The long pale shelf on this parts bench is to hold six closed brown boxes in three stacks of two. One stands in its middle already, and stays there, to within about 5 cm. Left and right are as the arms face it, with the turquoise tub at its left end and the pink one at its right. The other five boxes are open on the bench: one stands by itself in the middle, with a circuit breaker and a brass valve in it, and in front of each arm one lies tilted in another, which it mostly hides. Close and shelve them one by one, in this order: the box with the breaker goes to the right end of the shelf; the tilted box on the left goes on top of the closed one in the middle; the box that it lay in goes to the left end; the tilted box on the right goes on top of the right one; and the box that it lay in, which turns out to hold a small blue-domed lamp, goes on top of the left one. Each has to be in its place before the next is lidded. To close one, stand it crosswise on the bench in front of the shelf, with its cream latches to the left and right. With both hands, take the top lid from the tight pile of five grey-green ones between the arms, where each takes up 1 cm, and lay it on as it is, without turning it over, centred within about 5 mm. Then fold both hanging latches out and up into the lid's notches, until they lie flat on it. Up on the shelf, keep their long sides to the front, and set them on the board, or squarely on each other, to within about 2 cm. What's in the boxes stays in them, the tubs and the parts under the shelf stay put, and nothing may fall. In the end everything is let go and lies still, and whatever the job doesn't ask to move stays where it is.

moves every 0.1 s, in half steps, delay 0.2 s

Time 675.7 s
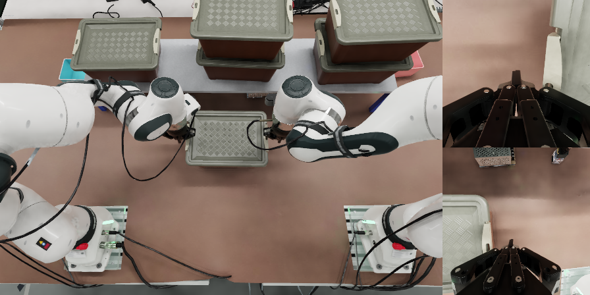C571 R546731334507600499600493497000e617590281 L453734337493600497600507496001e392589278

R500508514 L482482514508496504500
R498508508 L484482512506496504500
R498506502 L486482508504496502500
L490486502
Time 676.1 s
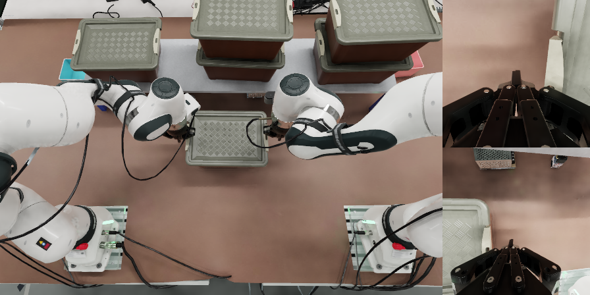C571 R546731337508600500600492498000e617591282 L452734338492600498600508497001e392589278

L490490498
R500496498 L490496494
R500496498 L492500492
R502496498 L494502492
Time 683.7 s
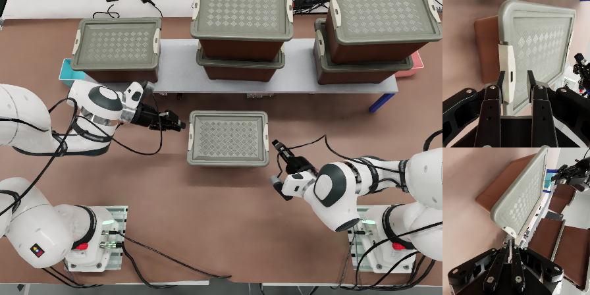C571 R539719327460546579448418522007e622587260 L458717343575566496566425499033e380586272

R520512482516486494520 L512534500504500498531
R518524492506494494539 L508524500504500498519
R516534498502496494527 L502514502504498498507
R514540498500498494539 L496506502
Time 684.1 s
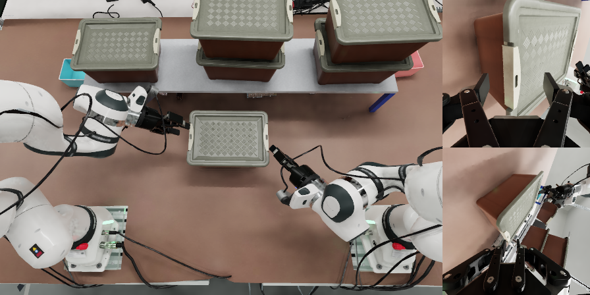C571 R537717322449535578446416503033e621587259 L461722342576565496565424500073e384587275

R512542500500500494529 L492502500506498496500
R512534500498502494520 L490500500506498496500
R514526500498500494512 L490500498506498496500
R518518502500500494500 L488500496
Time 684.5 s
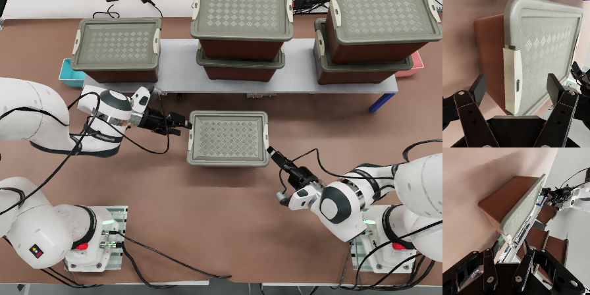C571 R536720322448535578446416501070e618588264 L462723343576565496565424500076e386588277

R522510504500500494500 L486502494
R526508506502500492500 L488500496
R526508504502500492500 L490496498
R526508504502500492500 L494494500
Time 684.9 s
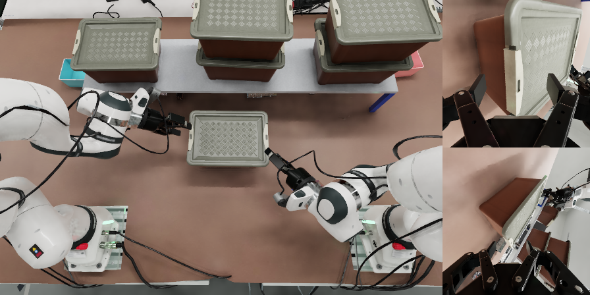C571 R535722321448535578446416502076e615589267 L461724342576564498564424498076e386588277

R524506506502500494500 L498492500
R518502506 L500492500
R510498504 L500492498
R504496502 L500492498
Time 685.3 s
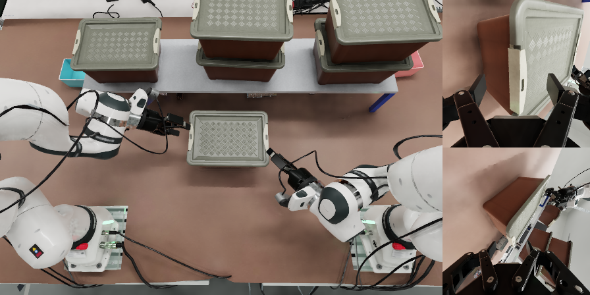C571 R537724322449536578444417502076e615589267 L460724342576565498565424498076e385588277

R500494500 L500494498
R498494500 L500496498
R498494500
R498494500
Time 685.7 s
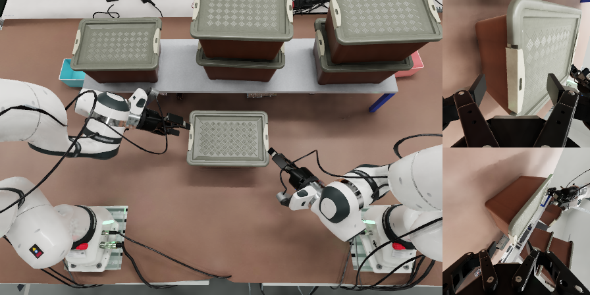C571 R538724322449537578443418502076e616589268 L460724342577564498564423498076e385588277

R500494498
R500496498
hold
hold
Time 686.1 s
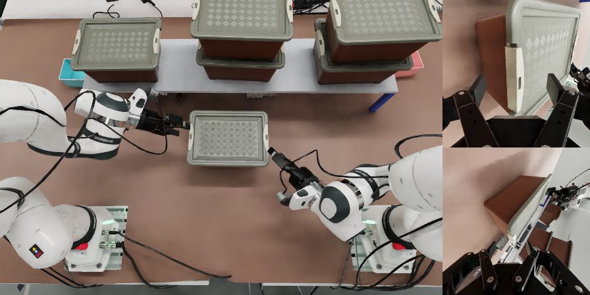C571 R538723322449536578443418501076e616588267 L460723342577564498564423498076e384587276

hold
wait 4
R494508510 L508510502
R486514520 L514518502
R479520530 L520524500
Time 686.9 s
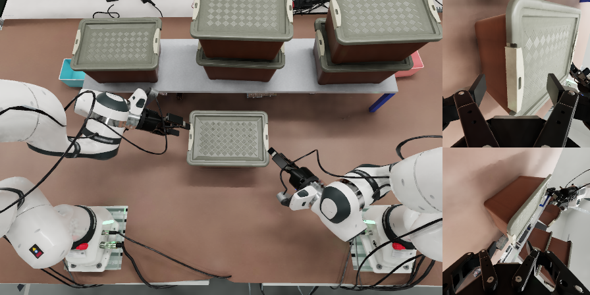C571 R538723322449536578443418501076e616588267 L460723342577564498564423498076e385588276

R475526538 L524534498
R475532540 L528536499
R473534538496504498500 L532534501500504504500
R475534536496504498500 L534530503500504504500
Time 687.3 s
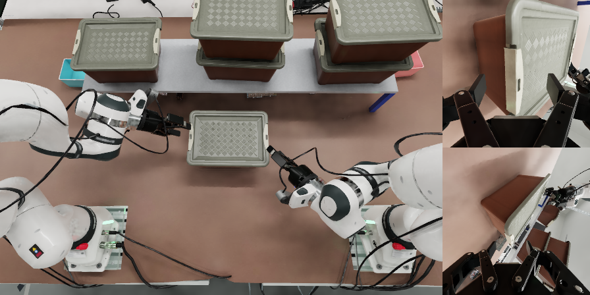C571 R536722325447534578444417499076e615589269 L462724342578563500563422500076e386588277

R475530536 L534528505500504504500
R479526530498504498487 L528524505500504504488
R486524522498504498487 L522522504500504504488
R490524516498502498488 L516520504502504504489
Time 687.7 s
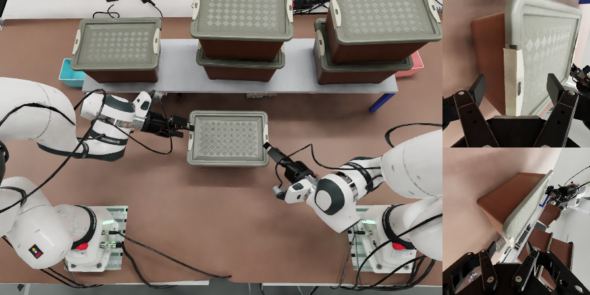C571 R534724328448535578444417500076e614590273 L464726342578563499563422500076e388589279

R492522514 L516518504
R492520514 L514516502
R494520514 L514516502
R494522512 L512516502
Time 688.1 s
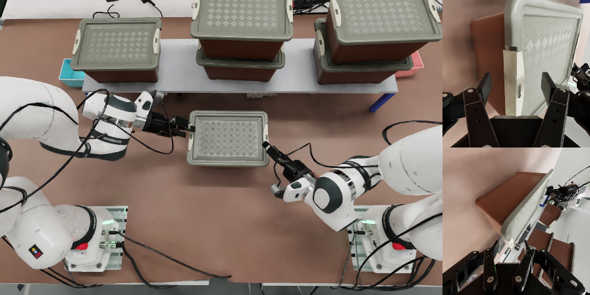C571 R533724329448535578444417500063e613590274 L465727342578563499563422499064e389589280

R496520508 L508514504
R498516504 L504510504
R498508500 L500504504
hold
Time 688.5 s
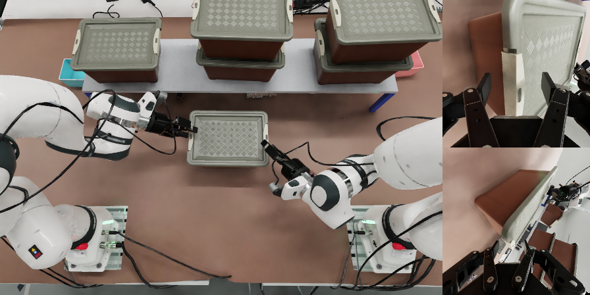C571 R533726330449536578444417501063e611591278 L467728342577564498564423498064e391590281

R500494498500500500486 L496496500500498500486
R502492498502500500486 L496496498500498500486
R502492498502500500486 L498496498500500500486
R502492498 L498496496
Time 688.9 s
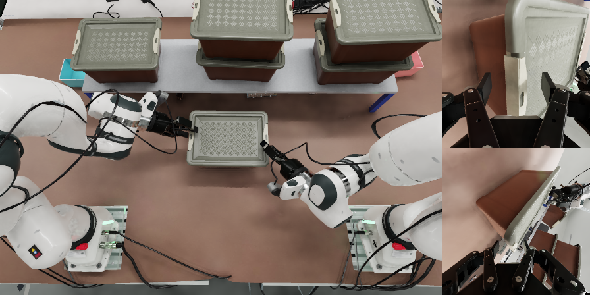C571 R532728331449537578443418502057e610592280 L467729342576564498564423498057e392590282

R502492498 L498496496
R502492498 L498496496
R502492498 L498496496
R502492498 L498496496
R502492498 L498496496
R502494496 L498496496
R504496496 L498496496
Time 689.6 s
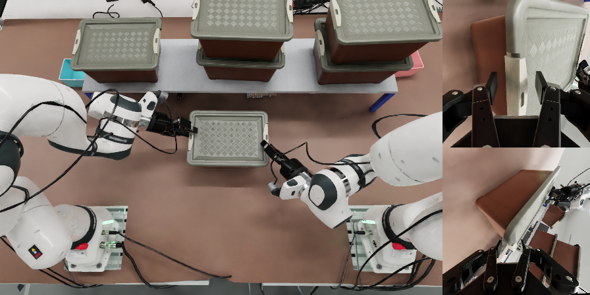C571 R532728331449537578443418502049e610592279 L467729343576564498564424498050e392590282

R504498494500500500460 L498496496500500500460
R506500496500500500460 L498496496500500500460
R506502496498502500460 L498498496500500500460
R504502498498502500467 L498498498500500500467
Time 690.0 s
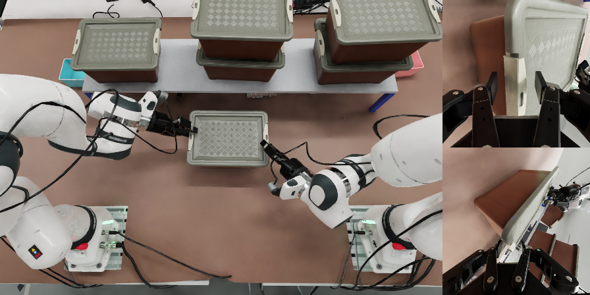C571 R532727331449536578443418501041e611592279 L467729343577564498564423498041e392590281

R500500500498502500474 L500498498500500500473
R502498502500502500474 L500496500500500500473
R502498502500502500474 L500496502500500500473
hold
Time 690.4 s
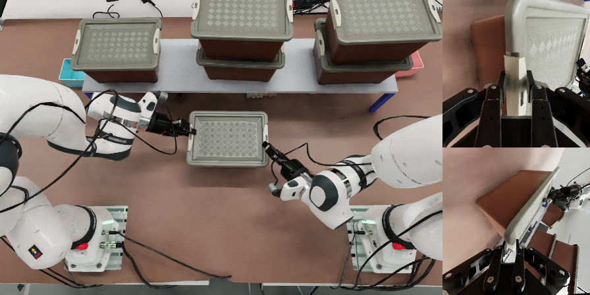C571 R533727330449536578443418501026e611592279 L466729342576565498565424498027e392590281

hold
R502500504
hold
R500494504 L500492500
